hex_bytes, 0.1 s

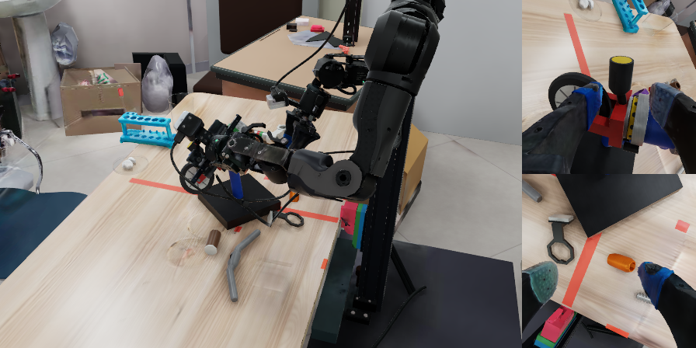R 64 639 1074, -42 88 -22, -12 19 98, 64. L -126 586 995, -46 41 79, 55 -56 61, 37. Camera 776, 0 55 84, 100 0 0

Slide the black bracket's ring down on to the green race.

7927728DB74F7478534FB800800800800800800971
